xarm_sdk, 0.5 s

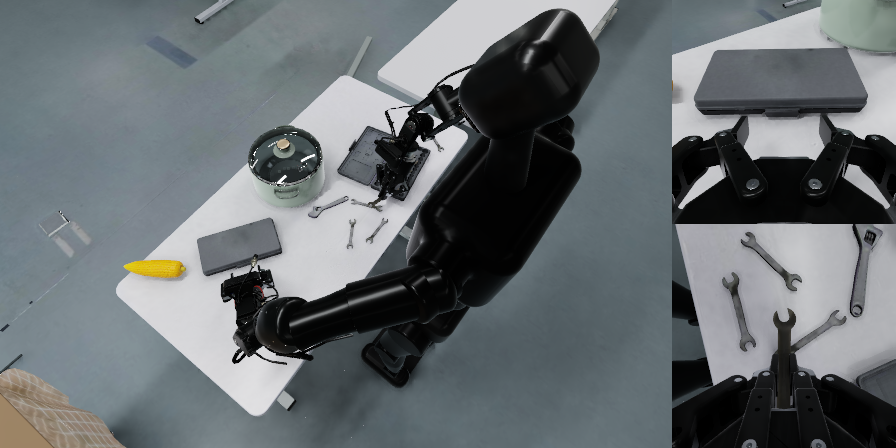R 315 -123 69, 7 40 -91, 98 -19 -1, 12. L 452 344 58, 72 -42 -56, -51 -86 -1, 75. Camera -53 507 1113, 34 -37 -86, -75 -66 -1
right.set_servo_cartesian([314.7, -123.0, 68.7, -179.5, -24.2, 78.8])
right.set_gripper_position(121)
left.set_servo_cartesian([452.0, 343.8, 58.0, -179.0, -56.2, -31.2])
left.set_gripper_position(732)

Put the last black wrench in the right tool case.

right.set_servo_cartesian([331.5, -182.1, 68.9, -180.0, -23.6, 75.3])
right.set_gripper_position(0)
left.set_servo_cartesian([455.7, 341.9, 56.1, -180.0, -57.1, -30.3])
left.set_gripper_position(741)
